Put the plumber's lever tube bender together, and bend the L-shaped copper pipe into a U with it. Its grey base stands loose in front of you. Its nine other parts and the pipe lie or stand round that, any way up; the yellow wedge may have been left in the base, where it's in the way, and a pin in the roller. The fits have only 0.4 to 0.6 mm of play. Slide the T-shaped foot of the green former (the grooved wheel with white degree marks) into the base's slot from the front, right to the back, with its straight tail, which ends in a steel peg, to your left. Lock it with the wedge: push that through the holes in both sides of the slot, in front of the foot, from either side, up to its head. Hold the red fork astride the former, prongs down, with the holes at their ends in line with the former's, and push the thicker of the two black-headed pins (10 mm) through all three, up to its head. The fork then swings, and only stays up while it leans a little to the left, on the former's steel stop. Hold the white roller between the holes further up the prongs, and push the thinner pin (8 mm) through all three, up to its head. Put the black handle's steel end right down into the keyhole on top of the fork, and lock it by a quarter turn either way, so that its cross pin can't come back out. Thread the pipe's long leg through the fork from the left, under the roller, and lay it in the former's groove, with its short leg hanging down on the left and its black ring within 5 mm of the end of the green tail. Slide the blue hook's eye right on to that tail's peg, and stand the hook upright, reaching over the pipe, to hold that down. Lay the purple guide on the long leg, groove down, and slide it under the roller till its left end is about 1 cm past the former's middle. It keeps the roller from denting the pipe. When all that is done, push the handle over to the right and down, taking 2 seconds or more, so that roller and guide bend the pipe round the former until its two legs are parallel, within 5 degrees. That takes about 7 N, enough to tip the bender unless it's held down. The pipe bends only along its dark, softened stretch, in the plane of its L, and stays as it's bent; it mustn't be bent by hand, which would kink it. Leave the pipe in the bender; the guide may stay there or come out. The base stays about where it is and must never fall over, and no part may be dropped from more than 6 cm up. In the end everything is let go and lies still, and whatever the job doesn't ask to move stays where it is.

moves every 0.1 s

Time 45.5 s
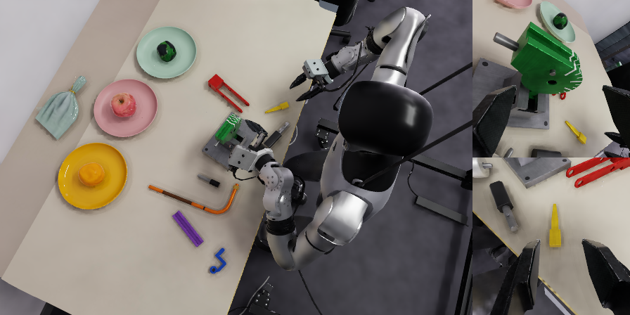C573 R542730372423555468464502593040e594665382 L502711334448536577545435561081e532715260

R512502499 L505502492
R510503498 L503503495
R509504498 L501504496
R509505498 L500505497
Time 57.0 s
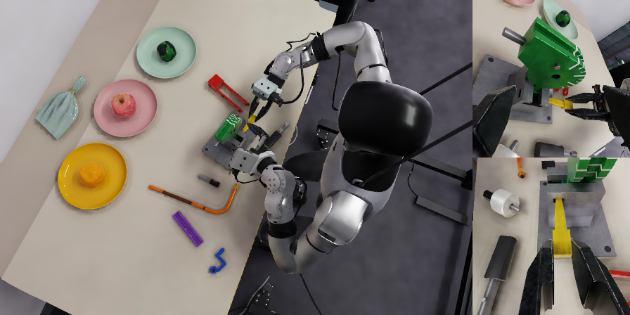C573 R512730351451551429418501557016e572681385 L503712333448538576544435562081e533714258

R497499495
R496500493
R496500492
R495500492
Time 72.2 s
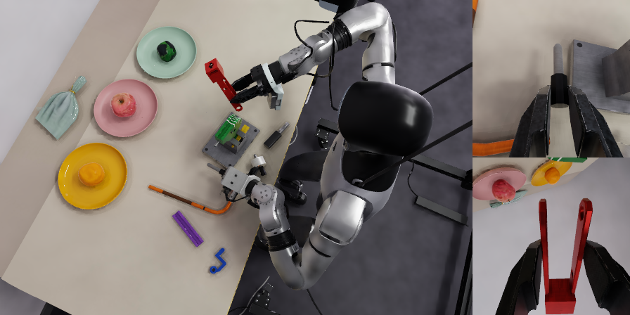C573 R496690349412535467518461410036e576666385 L493733315436557552547476585015e536710249

R499502490505482516490 L525491518519504488490
R499503491505482516490 L524485514520503488490
R499504489505481515490 L522477510520503489490
R500504490505481515490 L521473508521502489490
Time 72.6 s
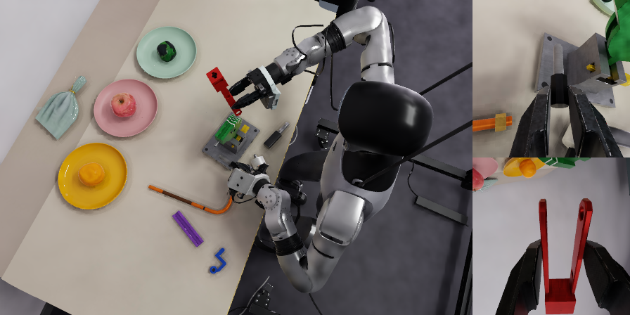C573 R495691345416522450543470415036e575670385 L500728319445552566545452575015e541711247

R500505490505481515490 L520470506521502489490
R501505490505482515490 L520470505521502489490
R501505490505482515490 L520473507521502489490
R502505490505482514490 L519476509521502489490
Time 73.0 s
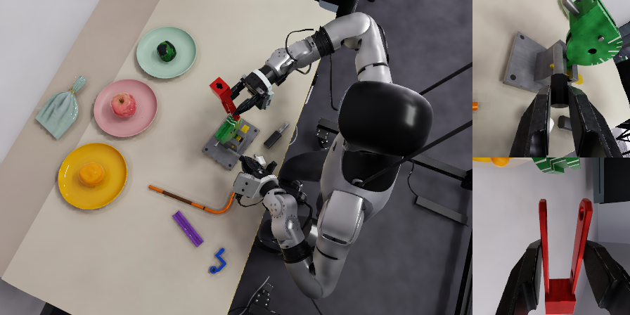C573 R495693342427512433565482426036e571674385 L506719320452541577538430561015e545710245

R502504494504488510490 L513484508515501493490
R502503496503490508490 L512492511513501494490
R502503495503490508490 L512497514511500494490
R502503494502490508490 L512501515510500494490
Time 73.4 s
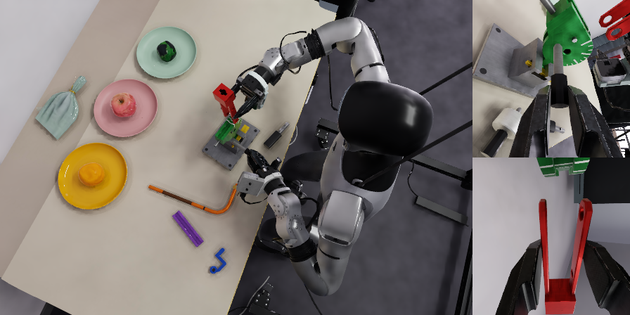C573 R495693340434508425574491434036e567677384 L509715323454532583533420549015e549712246

R502503496502492507490 L510502512508501495490
R502503497501494505490 L509504510506501496490
R502503496501495504490 L509503509505501497490
R503502496501495504490 L508503509505501497490
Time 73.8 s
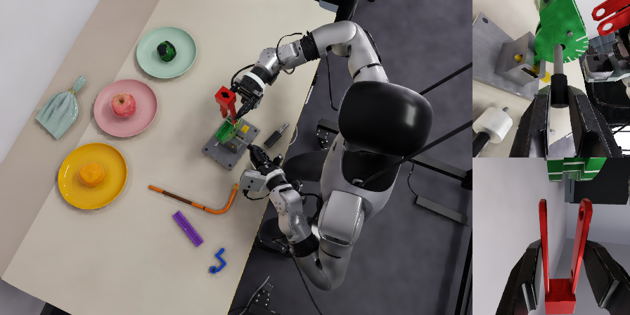C573 R495694339440506420580497440036e565679384 L511715327454526585530415542015e552714249

R503502496501494504490 L509503509505501496490
R503502497501494504490 L509504510505501496490
R502502497501496503490 L508503508504501497490
R502501498500498502490 L506502505502501498490
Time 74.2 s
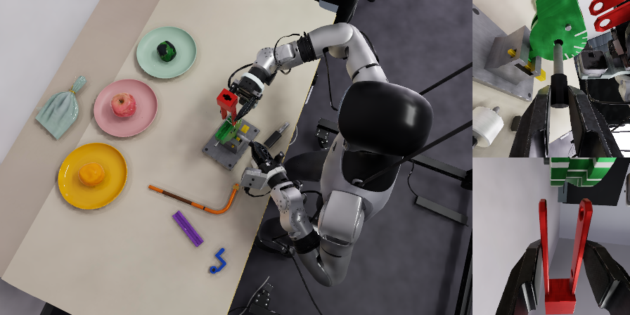C573 R495695338444505417583501444036e563680383 L512716329454523586528412539015e554715251

R502500498 L506501503
R502500498 L506501503
R502500498 L506501503
R502500498 L505501502
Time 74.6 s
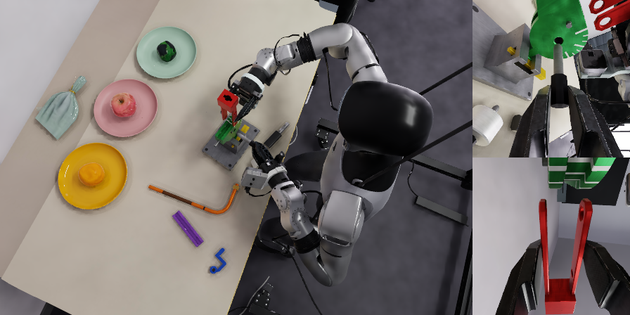C573 R495695338444505417583501444036e563681383 L512716329455523586528412539015e554715251

R501499499 L504500502
R501499499 L503500501
R501498499 L502500501
hold
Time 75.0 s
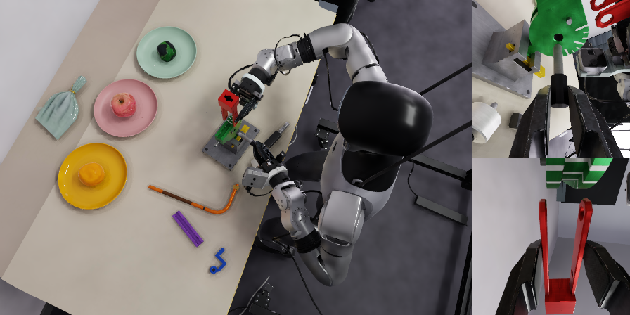C573 R495695338445504417583501445036e563681383 L513717330455523586527412538015e554715251

hold
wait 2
R499501501
R499502501498500500490
R498504501
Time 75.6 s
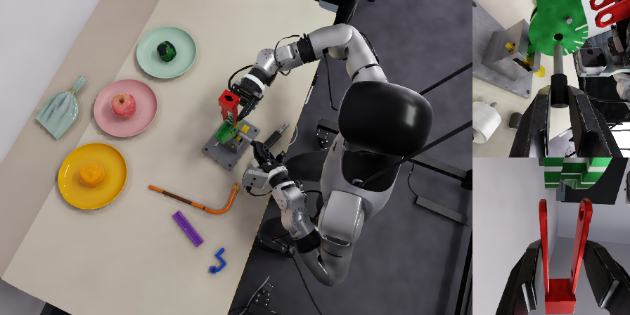C573 R495695338445504417584501445036e563681383 L513717330456523586527412538015e554715251

R499505500
R499504500
R499504500
R499504500
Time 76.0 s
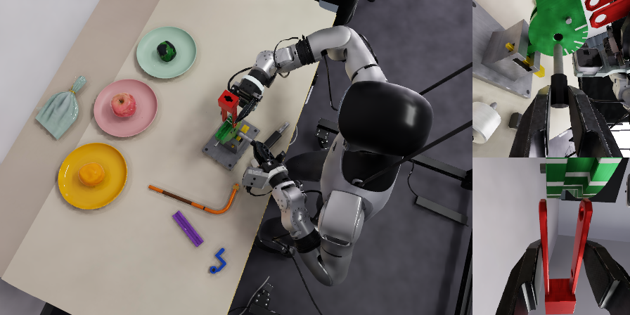C573 R495696338445502417583500445036e563682383 L513717330456523586527412538015e554715251

R500504500
R500505500e496496499
R500505500e496496499
R500506500
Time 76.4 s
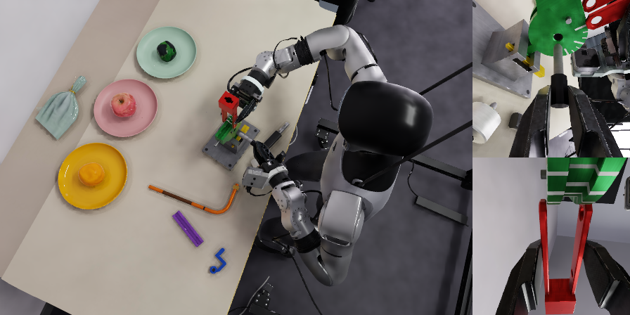C573 R495697338445503416584501445036e562682382 L513716330456523587527412538015e554715251

R500508501
R500508500
R500510501
R500509500
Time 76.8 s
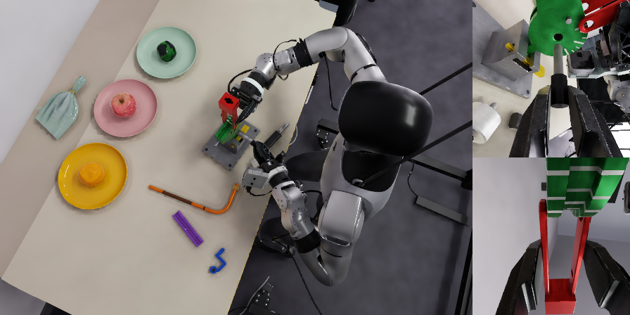C573 R495699338445502417583500445036e562683382 L513716330456523587527412538015e554715251

R500510500
R500511500
R500510500
R501510501
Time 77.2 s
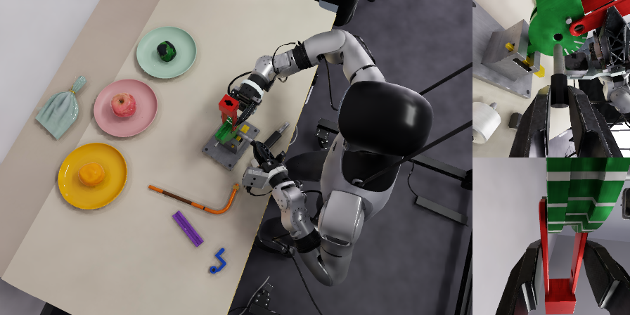C573 R495702338445502417583500445036e561684381 L513716330456523587527412538015e554715251

R501511501
R501511500e495499498
R500510500e494499498
R500510500
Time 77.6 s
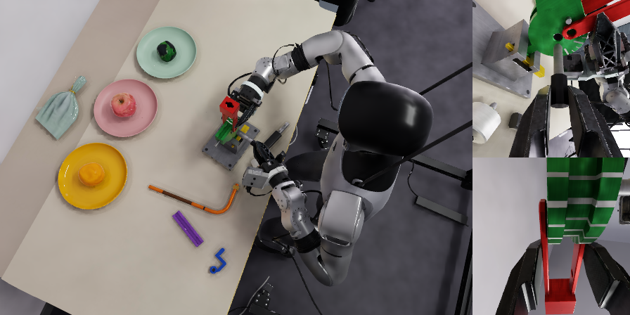C573 R495704338445502416584502445036e560685381 L513716330456523587527412538015e554715251

R500511500
R500513501
R500500500500500500490
R500500500
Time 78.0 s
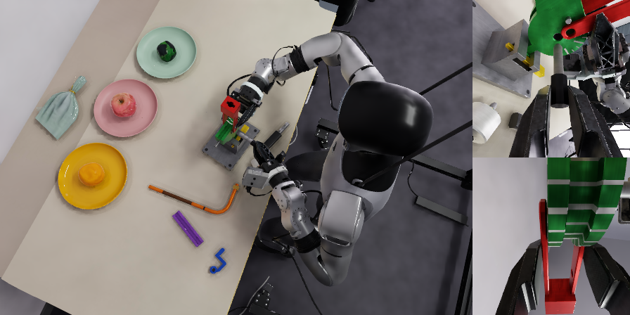C573 R495704338446499416584502446036e560686380 L513716330456523587527412538015e554715251

hold
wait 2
R500503500501499499490
R500504500501499497490
R500505501501499497490
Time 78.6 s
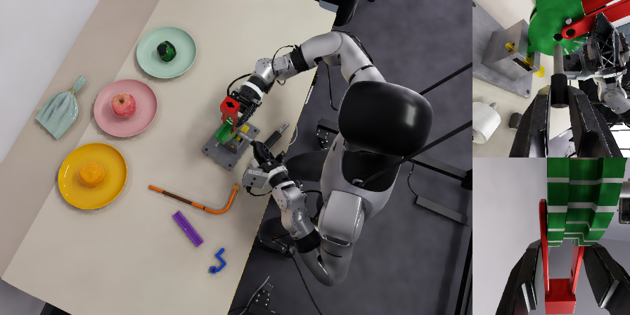C573 R495704338446500416584502446036e560685381 L513716330456523587527412538015e554715251

R500507501501499496490
R500509501500499497490
R500512501500500497490
R500500500500500500490
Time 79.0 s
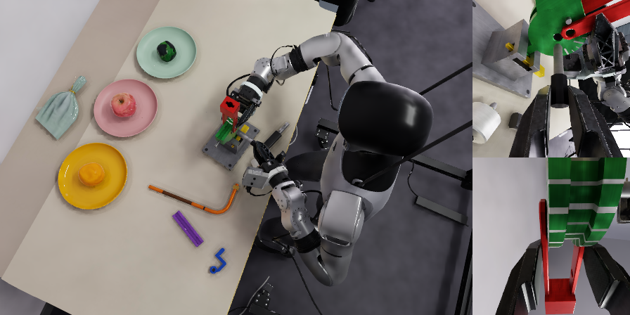C573 R495704338447500415585502447036e559685380 L513716330456523587527412538015e554715251

hold
hold
hold
hold
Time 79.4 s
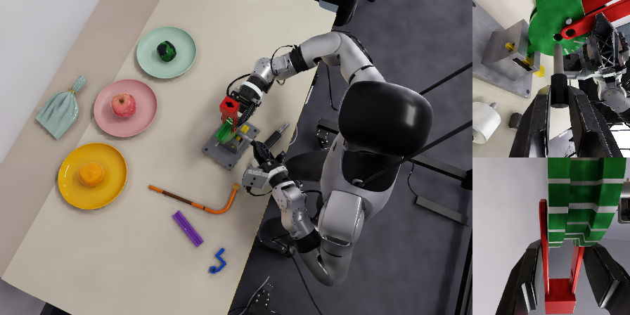C573 R495704338447500415585501447036e559685381 L513716330456523587527412538015e554715251

R500500500e500499500
R501497500500499499490e501496501
R501496500501499498490e502495502
R501496500e501496502
R501497499
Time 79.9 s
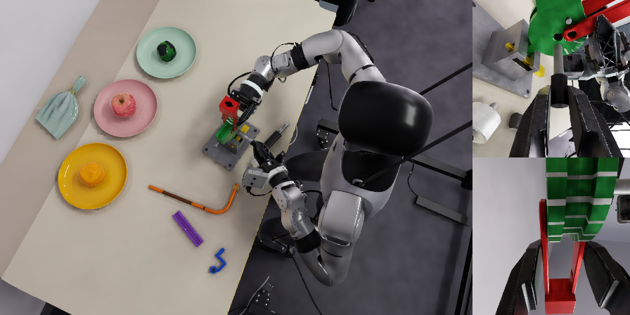C573 R496704338447503415585500447036e560684381 L513716330456523587527412538015e554715251

R500497498
R500498499
R500498499
R500498499
R500498499
R500498499
hold
R500500499
R500501499
R500502500
R500503500
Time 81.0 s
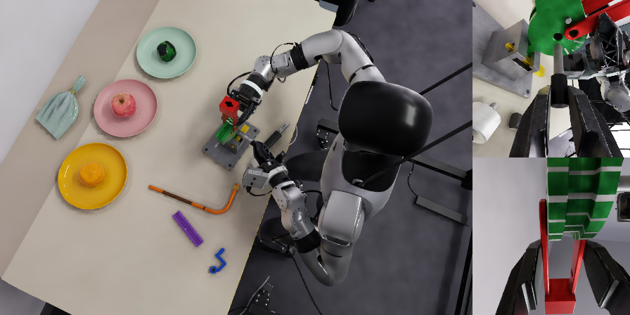C573 R496703338447502415585501447036e560684381 L513716330456523587527412538015e554715251

R500504500
R500505500
R500500500
R500500500500500500490
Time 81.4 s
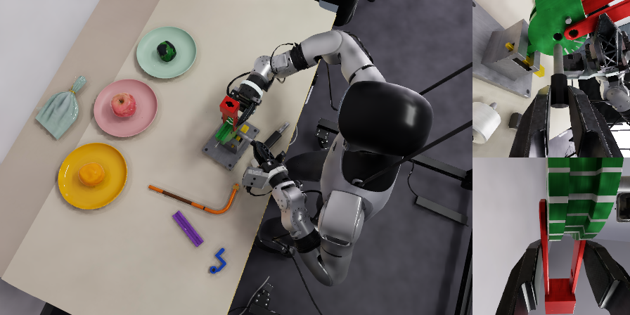C573 R496703338448502415585501448036e559684381 L513716330456523587527412538015e554715251

hold
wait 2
R500499500e500499500
R499497501e501497501
R499496500500501499490e501497501
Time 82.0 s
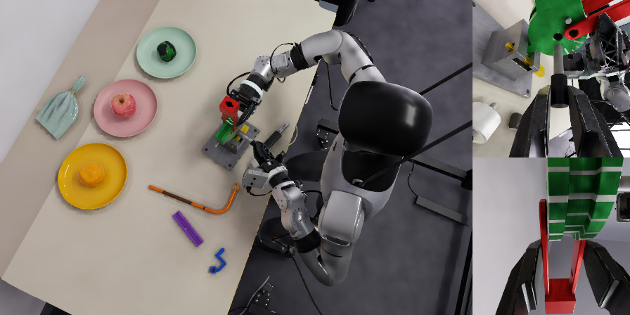C573 R496703338448502415585501448036e559684381 L513716330456523587527412538015e554715251

R499496501e501497501
R499496500
R499498501
R499498501
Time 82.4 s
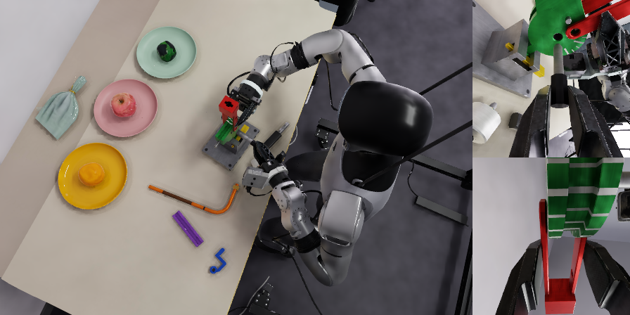C573 R495703338447503415585500447036e560683381 L513716330456523587527412538015e554715251

R500498501
R500498501
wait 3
R499501501
R499502501
R499503501
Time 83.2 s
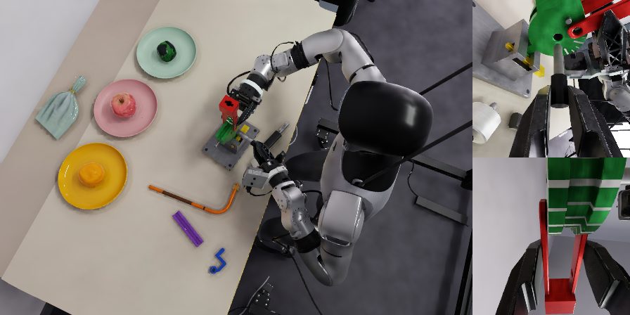C573 R495702338447502415585501447036e560683381 L513716330456523587527412538015e554715251

R500504500
R500505500
R500506500
R500507500
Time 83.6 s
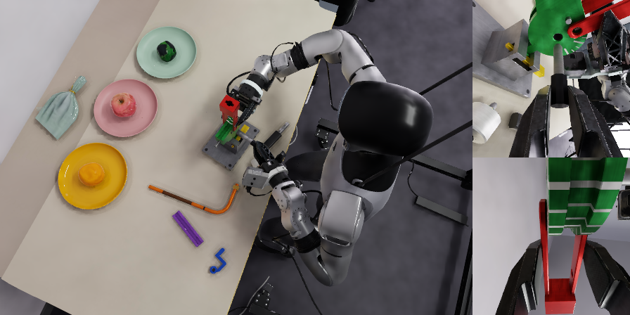C573 R496702338448501415585501448036e560684381 L513716330456523587527412538015e554715251

R500500500500500500490
hold
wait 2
R500499500e500499500
R499497498500500498490e500496501
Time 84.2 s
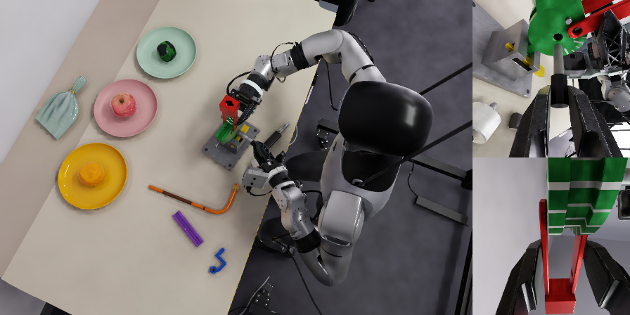C573 R495702338447502415585501447036e560683381 L513716330456523587527412538015e554715251

R499496498e501495501
R500497498e500496501
R500498499
hold
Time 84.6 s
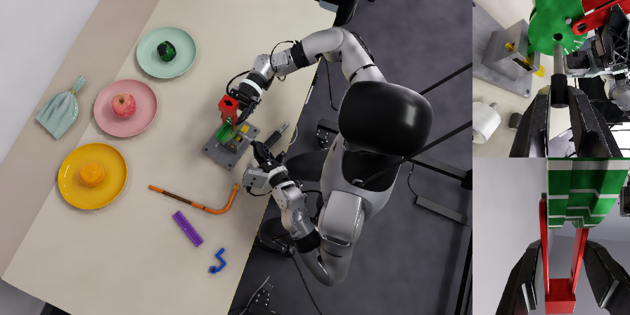C573 R495701338448502415585500448036e559682381 L513716330456523587527412538015e554715251

hold
hold
hold
R500502500
R501503500
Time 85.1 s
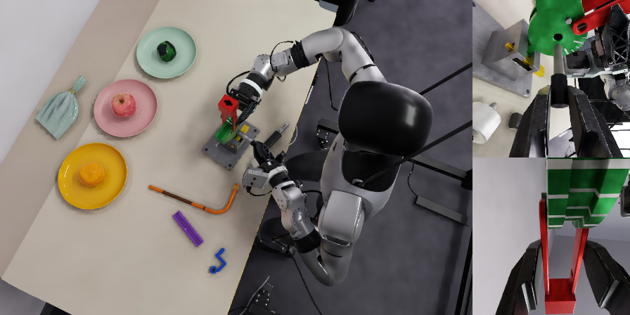C573 R495701338447502415585500447036e559682381 L513716330456523587527412538015e554715251

R500504500
R500505500
R500506500
R501506500
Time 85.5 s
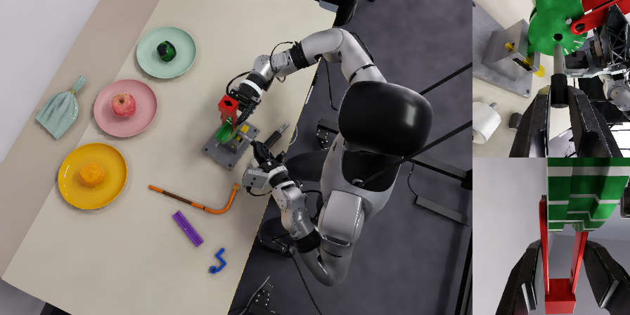C573 R495701337447502415585500447036e559683381 L513716330456523587527412538015e554715251

R501506500
R501506500
R501506500
R501507500
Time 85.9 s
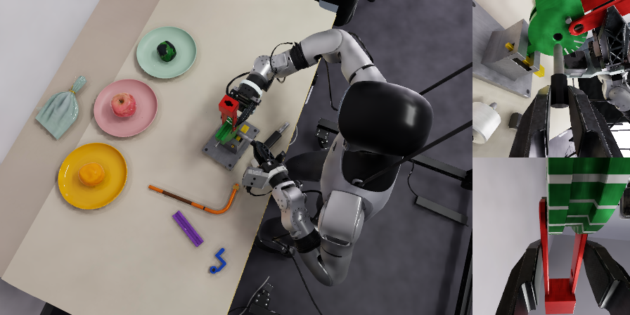C573 R495702337447501415585501447036e559683381 L513716330456523587527412538015e554715251

R501510500
R500513500
R500500500500500500490
R500500500500500500490
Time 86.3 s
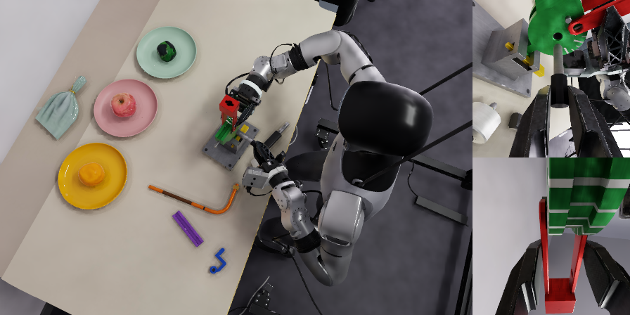C573 R495702338448499415585502448036e559684381 L513716330456523587527412538015e554715251

hold
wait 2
R500500500e501499500
R501497500501500498490e502495502
R501496501501500497490e502493503
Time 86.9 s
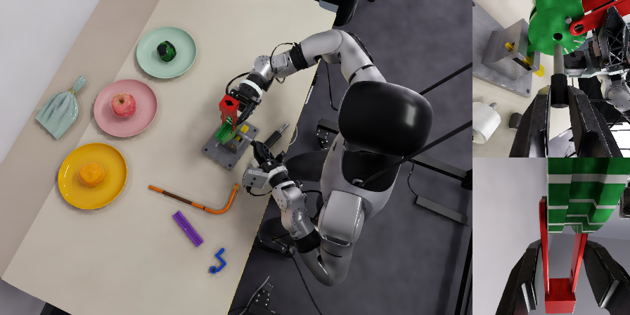C573 R495701338447500415585501447036e559683381 L513716330456523587527412538015e554715251

R501497500501499497490e502494502
hold
hold
hold
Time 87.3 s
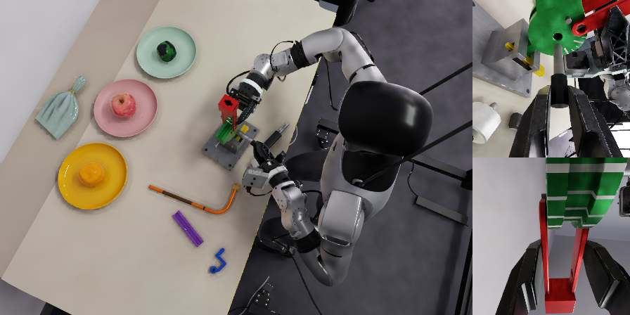C573 R495701338448502415585500448036e559682381 L513716330456523587527412538015e554715251

hold
R500500500
R500501500
R500502501
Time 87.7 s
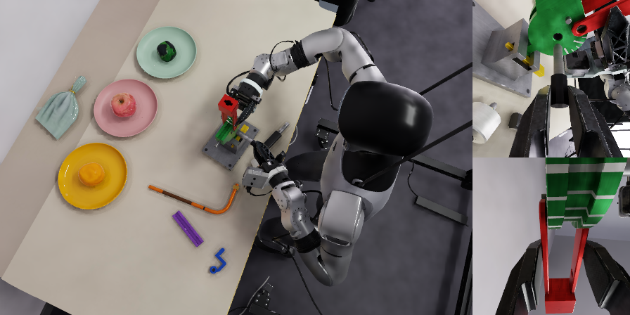C573 R495701338448502415585500448036e559682381 L513716330456523587527412538015e554715251

R500503500
R500503500
R500504500
R501505500
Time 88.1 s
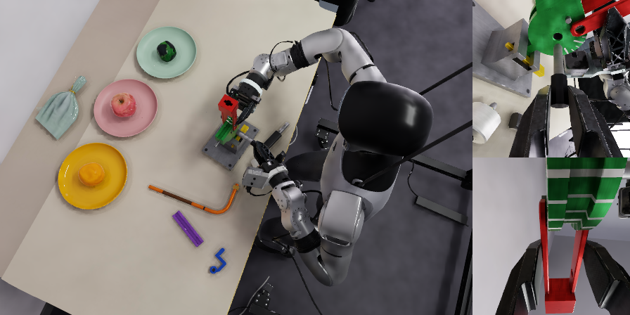C573 R495701338448502415586500448036e559683381 L513716330456523587527412538015e554715251

R501505500
R501505500
R500505500
R501508500
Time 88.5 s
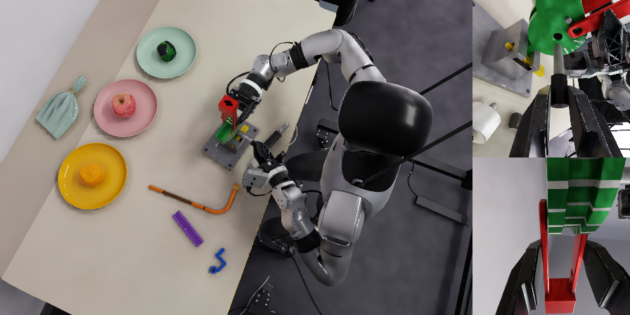C573 R495702338448502415585500448036e559683381 L513716330456523587527412538015e554715251

R501510500
R501510500
R501510500
R501511500
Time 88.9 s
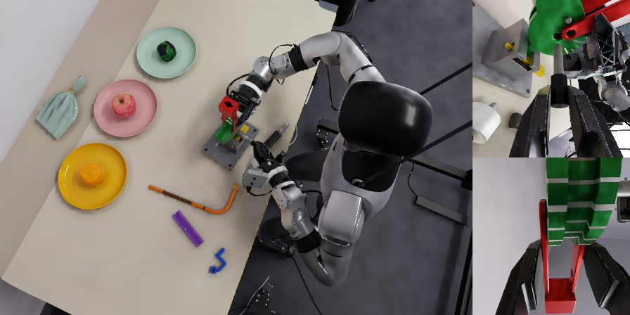C573 R495704338448501415585500448036e559685380 L513716330456523587527412538015e554715251

R501511500
R501511500
R501512500
R501510500
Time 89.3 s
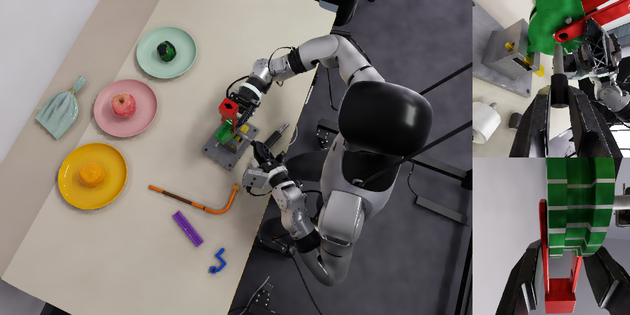C573 R495707338448501414586500448036e558687380 L513716330456523587527412538015e554715251

R501507500
R502505500
R502505500
R501505500
R501505500
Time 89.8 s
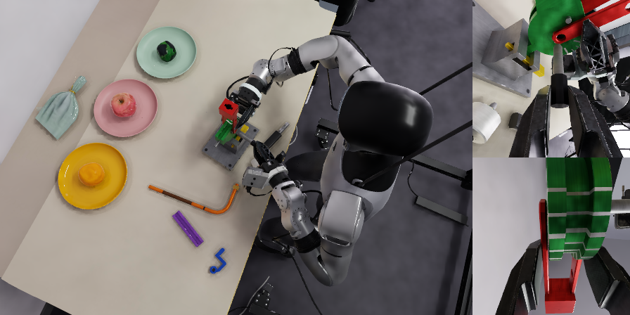C573 R495707338448501414586500448036e558687379 L513716330456523587527412538015e554715251

R501504500
R501503499
hold
hold
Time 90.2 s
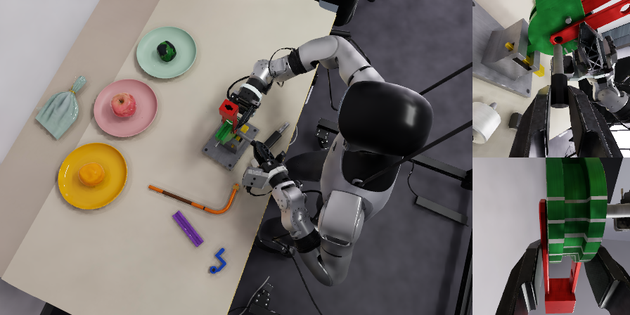C573 R495708338448502415585500448036e558687379 L513716330456523587527412538015e554715251

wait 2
L500499502500499500490
L499499503500497500490
L497499503
L496500503
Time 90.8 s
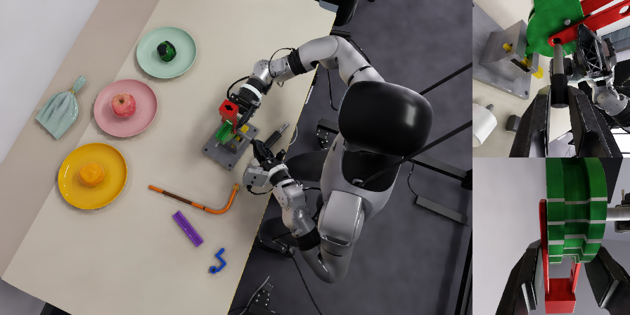C573 R495708338448502415585500448036e558687379 L513716331454523586527411538015e555716253

L497500502
L498502500
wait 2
L498501500
L497501501
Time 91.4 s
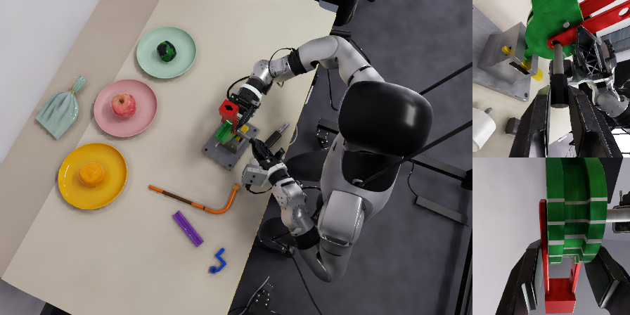C573 R495708338448502415585500448036e558687379 L512716331454523586527412538015e554717253

L497501501
L497501501
L497501501
L497500501
